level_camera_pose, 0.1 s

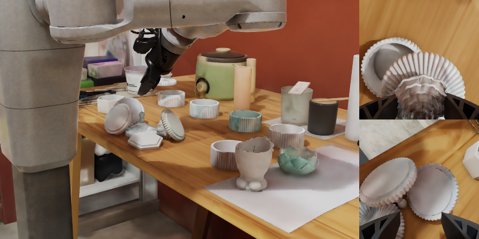R -89 258 1190, -49 78 38, 12 -38 92, 37. L -45 262 1475, -1 100 -1, -51 -1 -86, 45. Camera 377, 0 27 96, 100 -1 0
R478564548451578538512462592037 L489565619499600499449499414045

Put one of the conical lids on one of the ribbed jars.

R478565547450578538517466593037 L490566620499600499449499414000
